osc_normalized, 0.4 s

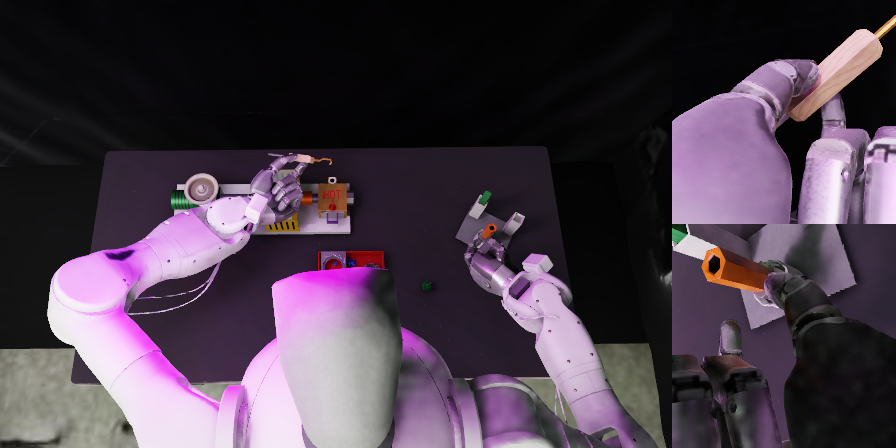R 396 -350 91, 87 -25 -43, -26 -96 2, 33, tips -51 -72 201, -48 -114 200, -28 -77 98, -6 -78 91, 12 -85 82. L 559 83 239, 64 -58 50, -1 -66 -75, 10, tips -42 89 191, -44 109 194, -26 79 99, -6 81 93, 13 86 83. Camera 22 17 1262, 35 -1 -94, -3 -100 0

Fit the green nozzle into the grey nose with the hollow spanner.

[0.117, -0.043, -0.043, -0.015, -0.014, -0.016, 0.25, 0.000, 0.000, 0.000, 0.000, 0.000, 0.000, 0.000, 0.000, 0.000, 0.000, 0.000, 0.000, 0.000, 0.000, 0.000, 0.000, 0.000, 0.000, 0.000, 0.000, 0.000, 1.00, 0.000, 0.000, 0.000, 0.000, 0.000, 0.000, 0.000, 0.000, 0.000, 0.000, 0.000, 0.000, 0.000, 0.000, 0.000]
